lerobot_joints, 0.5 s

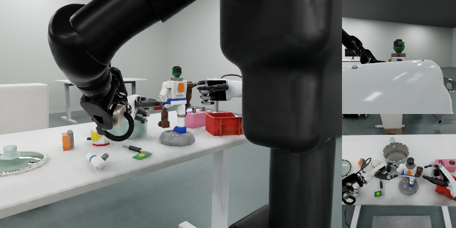R joints 8 -31 42 103 -66 -26 10, 371 -95 180, 23 91 34, 97 -24 0, 44, tips -68 127 182, -65 184 195, -65 125 142, -84 131 131, -103 137 119. L joints -42 28 -12 -68 40 1 -33, 397 34 138, -17 -97 17, 98 -18 -1, 36, tips 38 110 195, 41 178 210, 45 124 155, 66 127 146, 87 134 139. Camera -271 556 254, 75 -64 -18, -65 -76 0
{"right_j1.pos": 7.7, "right_j2.pos": -31.3, "right_j3.pos": 42.0, "right_j4.pos": 102.7, "right_j5.pos": -66.4, "right_j6.pos": -25.5, "right_j7.pos": 10.0, "right_grip.pos": 49, "right_thumb_x.pos": -67.8, "right_thumb_y.pos": 127.2, "right_thumb_z.pos": 181.9, "right_index_x.pos": -65.3, "right_index_y.pos": 183.8, "right_index_z.pos": 195.0, "right_middle_x.pos": -65.3, "right_middle_y.pos": 125.0, "right_middle_z.pos": 142.5, "right_ring_x.pos": -83.8, "right_ring_y.pos": 131.0, "right_ring_z.pos": 130.5, "right_little_x.pos": -102.5, "right_little_y.pos": 137.3, "right_little_z.pos": 119.5, "left_j1.pos": -42.1, "left_j2.pos": 28.2, "left_j3.pos": -11.8, "left_j4.pos": -67.8, "left_j5.pos": 39.9, "left_j6.pos": 1.2, "left_j7.pos": -33.2, "left_grip.pos": 38, "left_thumb_x.pos": 37.9, "left_thumb_y.pos": 110.4, "left_thumb_z.pos": 195.1, "left_index_x.pos": 41.0, "left_index_y.pos": 178.5, "left_index_z.pos": 209.7, "left_middle_x.pos": 45.5, "left_middle_y.pos": 124.3, "left_middle_z.pos": 154.6, "left_ring_x.pos": 66.3, "left_ring_y.pos": 127.3, "left_ring_z.pos": 145.7, "left_little_x.pos": 86.9, "left_little_y.pos": 134.1, "left_little_z.pos": 139.3}

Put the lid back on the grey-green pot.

{"right_j1.pos": 7.7, "right_j2.pos": -31.3, "right_j3.pos": 42.0, "right_j4.pos": 102.7, "right_j5.pos": -66.4, "right_j6.pos": -25.5, "right_j7.pos": 10.0, "right_grip.pos": 55, "right_thumb_x.pos": -67.7, "right_thumb_y.pos": 127.8, "right_thumb_z.pos": 181.7, "right_index_x.pos": -65.3, "right_index_y.pos": 183.7, "right_index_z.pos": 195.0, "right_middle_x.pos": -65.3, "right_middle_y.pos": 125.0, "right_middle_z.pos": 142.5, "right_ring_x.pos": -83.8, "right_ring_y.pos": 131.0, "right_ring_z.pos": 130.5, "right_little_x.pos": -102.5, "right_little_y.pos": 137.3, "right_little_z.pos": 119.5, "left_j1.pos": -37.0, "left_j2.pos": 50.0, "left_j3.pos": -18.8, "left_j4.pos": -84.0, "left_j5.pos": 36.9, "left_j6.pos": 7.2, "left_j7.pos": -20.5, "left_grip.pos": 50, "left_thumb_x.pos": 37.8, "left_thumb_y.pos": 109.0, "left_thumb_z.pos": 195.2, "left_index_x.pos": 40.7, "left_index_y.pos": 181.2, "left_index_z.pos": 209.6, "left_middle_x.pos": 45.5, "left_middle_y.pos": 124.3, "left_middle_z.pos": 154.6, "left_ring_x.pos": 66.3, "left_ring_y.pos": 127.3, "left_ring_z.pos": 145.7, "left_little_x.pos": 86.9, "left_little_y.pos": 134.1, "left_little_z.pos": 139.3}
